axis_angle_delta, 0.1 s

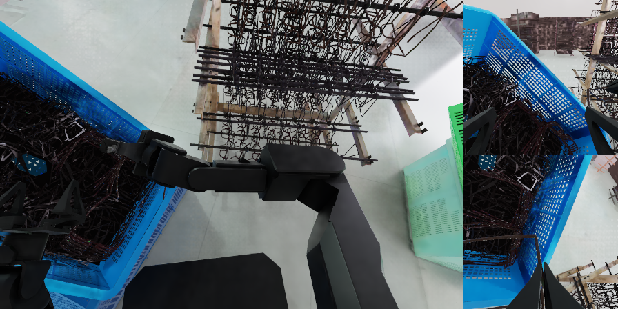R 468 134 701, 62 58 -53, 78 -38 50, 2. L 361 297 733, 100 -4 2, -4 -100 1, 99. Camera 197 -37 1137, 46 -12 -88, -11 -99 8

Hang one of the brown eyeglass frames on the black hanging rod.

right position: -1.7 -3.2 1.3; rotation: -0.07 -0.80 0.60 6.8; gripper: 0.0
left position: 0.0 0.0 0.0
